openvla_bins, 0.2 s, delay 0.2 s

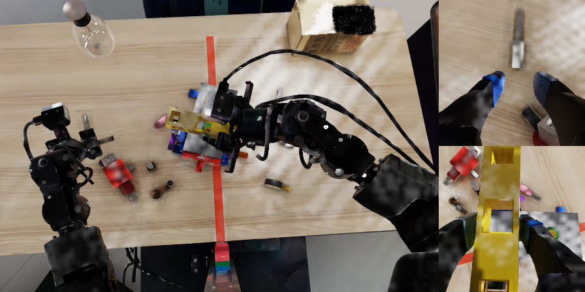R -28 -38 588, -75 -3 66, 24 -95 22, 34. L -316 -14 713, -17 -26 95, 95 -30 9, 30. Camera 750, 1 -22 -98

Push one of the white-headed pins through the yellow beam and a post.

128 130 132 128 127 128 0 128 128 128 128 128 128 80
